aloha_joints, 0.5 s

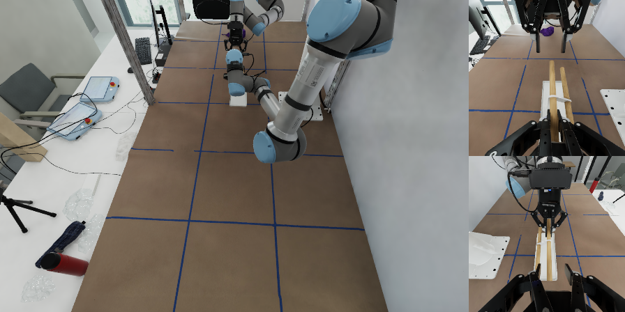R joints 43 -66 112 -60 130 -9, 417 -107 270, 1 58 -82, 100 -2 0, 56. L joints -35 -124 -100 -126 -123 6, 410 29 206, -1 -57 -82, -100 1 0, 16. Camera 361 1117 1010, 4 -57 -82, -100 -4 -2
[-0.618, -2.156, -1.748, -2.204, -2.147, 0.113, 0.19, 0.745, -1.145, 1.951, -1.043, 2.269, -0.155, 0.64]

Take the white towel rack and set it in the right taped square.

[-0.620, -2.161, -1.745, -2.204, -2.148, 0.113, 0.00, 0.732, -1.134, 1.938, -1.036, 2.256, -0.151, 0.64]
